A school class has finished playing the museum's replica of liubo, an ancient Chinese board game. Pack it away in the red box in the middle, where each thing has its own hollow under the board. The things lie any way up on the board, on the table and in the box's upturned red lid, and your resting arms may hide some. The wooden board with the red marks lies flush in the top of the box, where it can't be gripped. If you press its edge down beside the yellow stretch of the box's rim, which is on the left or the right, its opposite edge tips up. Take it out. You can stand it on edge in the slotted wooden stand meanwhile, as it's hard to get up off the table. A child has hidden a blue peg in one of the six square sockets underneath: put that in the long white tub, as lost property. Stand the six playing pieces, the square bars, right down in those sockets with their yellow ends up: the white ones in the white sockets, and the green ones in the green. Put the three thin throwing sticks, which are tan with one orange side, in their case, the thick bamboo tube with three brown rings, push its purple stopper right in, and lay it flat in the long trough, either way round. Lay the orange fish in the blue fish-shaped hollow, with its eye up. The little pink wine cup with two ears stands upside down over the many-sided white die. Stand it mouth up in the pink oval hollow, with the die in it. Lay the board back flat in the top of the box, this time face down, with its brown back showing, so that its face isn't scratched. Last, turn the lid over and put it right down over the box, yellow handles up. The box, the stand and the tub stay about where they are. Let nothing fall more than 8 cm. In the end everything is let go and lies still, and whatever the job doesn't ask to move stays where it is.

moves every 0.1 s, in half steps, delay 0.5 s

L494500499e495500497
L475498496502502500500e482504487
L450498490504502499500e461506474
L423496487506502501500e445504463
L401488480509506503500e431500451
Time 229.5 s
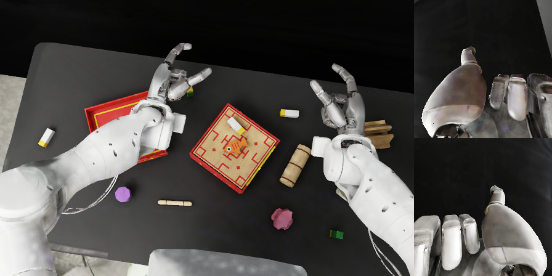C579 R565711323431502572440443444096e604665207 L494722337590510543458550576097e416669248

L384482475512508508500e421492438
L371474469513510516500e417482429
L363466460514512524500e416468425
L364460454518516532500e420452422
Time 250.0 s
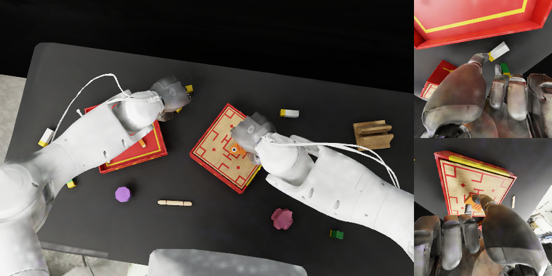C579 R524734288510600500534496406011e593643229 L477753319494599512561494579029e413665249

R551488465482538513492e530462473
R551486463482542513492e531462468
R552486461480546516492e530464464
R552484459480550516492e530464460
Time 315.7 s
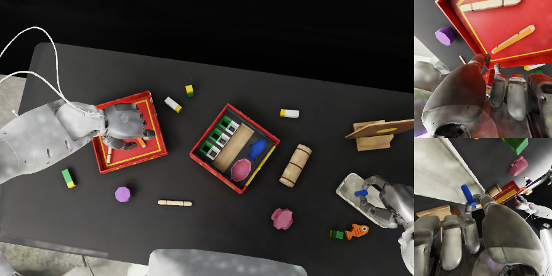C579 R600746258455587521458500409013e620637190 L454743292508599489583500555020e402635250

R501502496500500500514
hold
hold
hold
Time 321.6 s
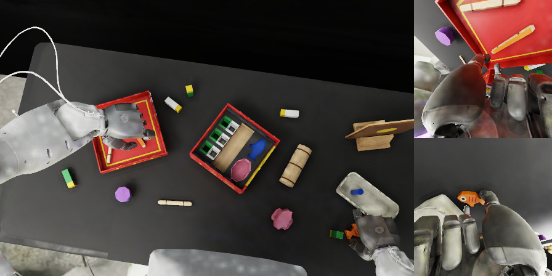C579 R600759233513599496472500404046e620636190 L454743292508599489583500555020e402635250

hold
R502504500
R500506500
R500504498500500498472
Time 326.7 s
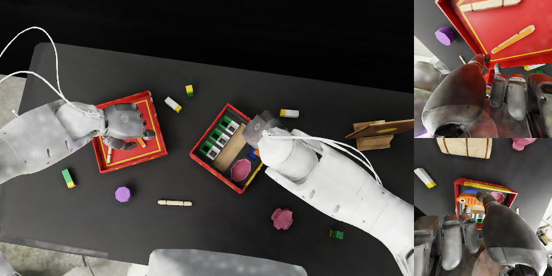C579 R534736288529595493531484406029e594655224 L454743292508599489583500555020e402635250

R498512500
R498524500500500498490
R500528498
R500528498498500498490
R500528498
R498528498
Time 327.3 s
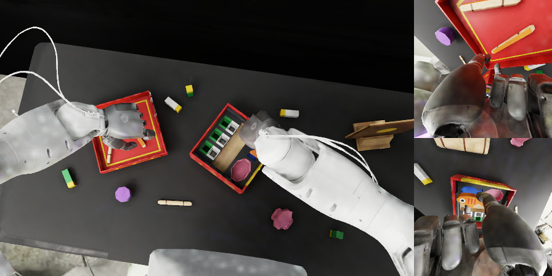C579 R532737288528596493532484407029e593656225 L454743292508599489583500555020e402635250

R498520500
R498514500
R500514500
R500506498498500498515
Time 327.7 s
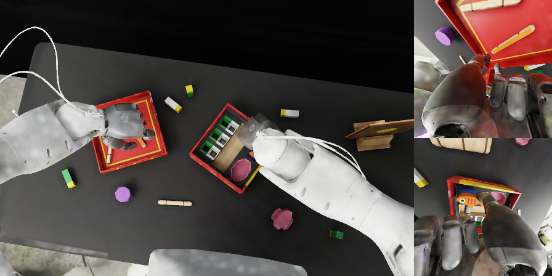C579 R532742288530595492531482407029e591658225 L454743292508599489583500555020e402635250

R500498498498500498515
R500498500500500500514
hold
R500488500
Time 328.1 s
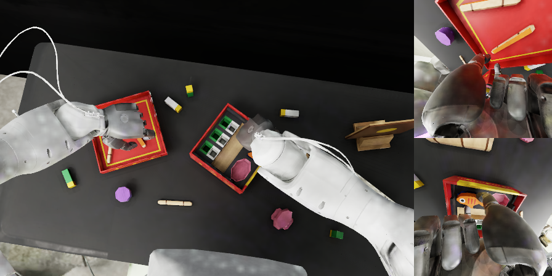C579 R532746288530595492531482407029e589660226 L454743292508599489583500555020e402635250

R500476500
R500470502
R500480500
R502480500500500500515
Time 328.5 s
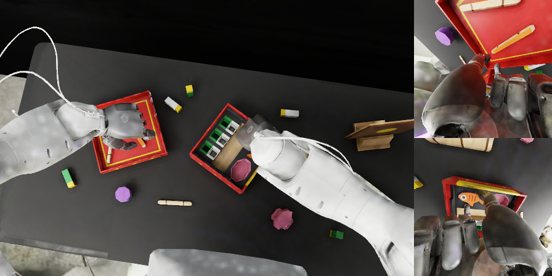C579 R532746288530595491531481407038e589660226 L454743292508599489583500555020e402635250

R502474500500500500515
R502472502500500500508
R500472502
R500472500
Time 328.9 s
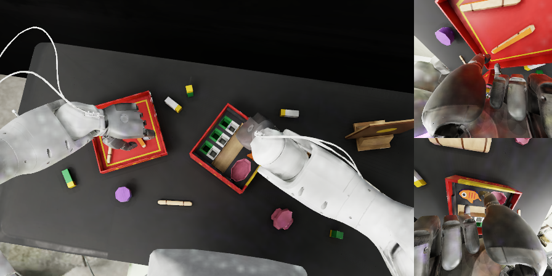C579 R532742288530595491531481407039e591658226 L454743292508599489583500555020e402635250

R502484500
R502494500
hold
hold
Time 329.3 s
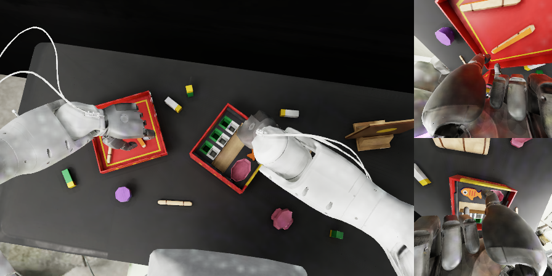C579 R532737288530595491532482407052e592656226 L454743292508599489583500555020e402635250

hold
hold
R502502502e500498500
R505504507504496501500e504492501
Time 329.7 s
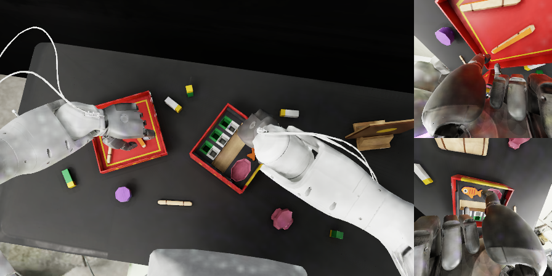C579 R532734288530595491532481407052e593655226 L454743292508599489583500555020e402635250

R510506512509488503500e508482501
R519506515511482504500e514472500
R527506516513478504500e518464499
R535508512515474504500e520458497
R542506507513470504500e521456494
R549504500511466504500e521454492
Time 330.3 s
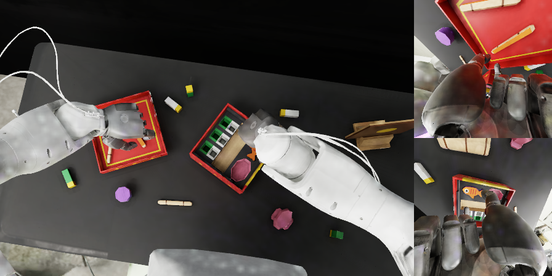C579 R533735289530595494534484407052e594653226 L454743292508599489583500555021e402635250

R555504491509464503500e523452490
R558502482507464503500e520454488
R561500475504464501500e520456484
R560498470500466502500e518462485
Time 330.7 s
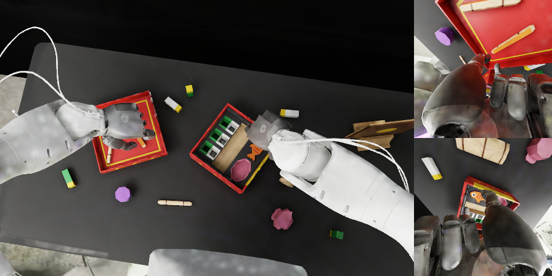C579 R538737291526596508551494414052e597646225 L454743292508599489583500555021e402635250

R555496466498470502500e516466485
R548496470498476500500e512472486
R536496476498482500500e508480488
R522498484500490500500e505488493
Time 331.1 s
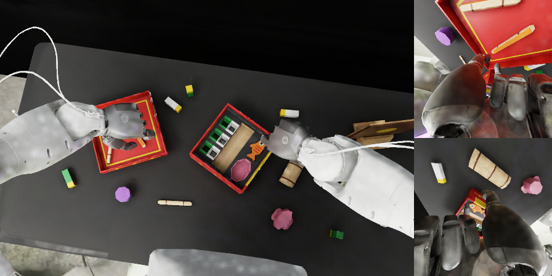C579 R550738288520596520572500431052e601637223 L454743292508599489583500555021e402635250

R509498494e502494498
hold
hold
hold
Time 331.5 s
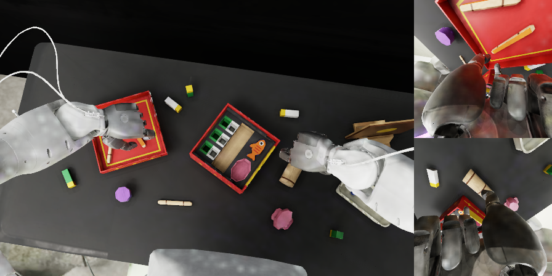C579 R560737281514596522585500447052e604630220 L454743292508599489583500555021e402635250

hold
R500514500
R500524500
R500530498
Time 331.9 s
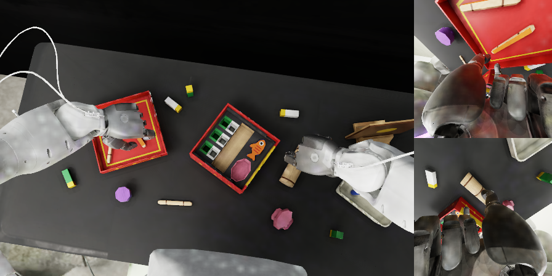C579 R562737280514596523586500449052e605629220 L454743292508599489583500555021e402635250

R500530500
R498528500e479506522
R498526500e476502524
R498526502
R500528498
R500528498
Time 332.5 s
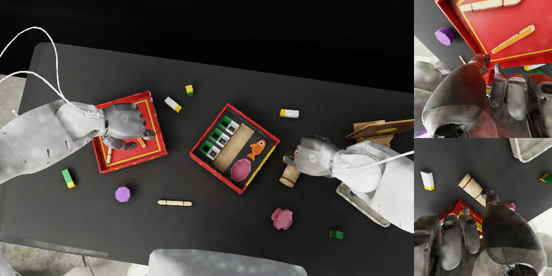C579 R562742280514596523586500449052e603632221 L454743292508599489583500555021e402635250

R498528500
R498522500e481508517
R500524500e479508518
R498526502
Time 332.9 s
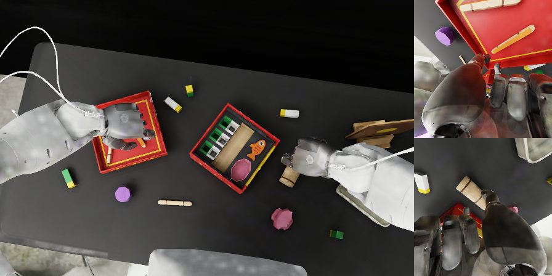C579 R562748280514596523586500449052e600634225 L454743292508599489583500555021e402635250

R498518498
R498508498
R500508500
R500506500500500500460
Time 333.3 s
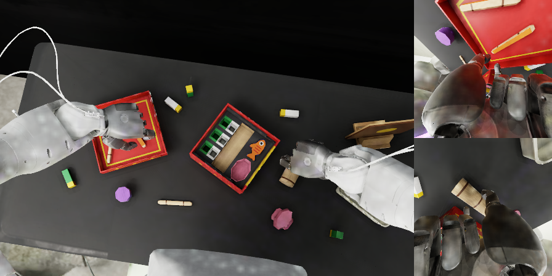C579 R562753280514596523586500449052e597637227 L454743292508599489583500555021e402635250

R498502500500500500460e491496508
R498500500500500500466e491494508
R498498502500500500466
R500500500500500500466
